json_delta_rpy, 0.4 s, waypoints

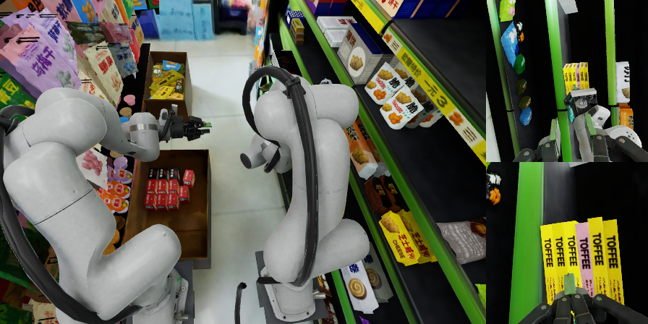R 571 -390 518, 53 -80 -28, 11 -26 96, 0. L 611 20 568, 17 -96 -21, 4 -20 98, 36. Camera -103 11 1383, 53 -13 -84, -14 -99 6

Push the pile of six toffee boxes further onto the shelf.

{"right": {"position": {"x": 10.2, "y": 3.9, "z": -25.0}, "rotation": {"roll": 8.3, "pitch": 6.9, "yaw": -12.8}}, "left": {"position": {"x": -0.1, "y": -0.1, "z": 0.0}, "rotation": {"roll": 0.1, "pitch": 0.0, "yaw": 0.0}}}
